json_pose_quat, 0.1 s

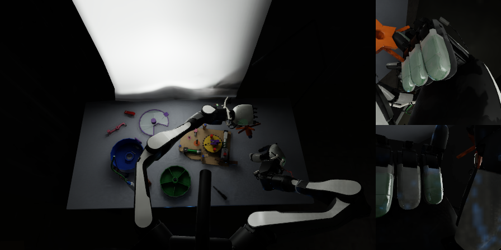R 342 -265 121, 69 58 -43, -55 81 20, 39, tips 43 102 66, 49 41 75, 19 76 -1, 32 72 -13, 47 73 -29. L 481 -215 154, -9 -40 -91, 8 -92 39, 27, tips 15 -97 66, 19 -46 72, 9 -76 -4, 27 -74 -14, 44 -77 -30. Camera -31 42 1209, 42 2 -91, 5 -100 0
{"right": {"position": [0.342, -0.265, 0.121], "rotation": [0.480, -0.196, 0.822, 0.239], "gripper": 0.039, "thumb": [0.043, 0.102, 0.066], "index": [0.049, 0.041, 0.075], "middle": [0.019, 0.076, -0.001], "ring": [0.032, 0.072, -0.013], "little": [0.047, 0.073, -0.029]}, "left": {"position": [0.481, -0.215, 0.154], "rotation": [0.203, 0.977, 0.029, -0.050], "gripper": 0.027, "thumb": [0.015, -0.097, 0.066], "index": [0.019, -0.046, 0.072], "middle": [0.009, -0.076, -0.004], "ring": [0.027, -0.074, -0.014], "little": [0.044, -0.077, -0.030]}}

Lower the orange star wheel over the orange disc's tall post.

{"right": {"position": [0.387, -0.251, 0.128], "rotation": [0.567, -0.173, 0.755, 0.281], "gripper": 0.048, "thumb": [0.043, 0.103, 0.066]}, "left": {"position": [0.494, -0.193, 0.168], "rotation": [0.231, 0.959, 0.097, -0.134], "gripper": 0.009, "thumb": [0.014, -0.098, 0.066]}}
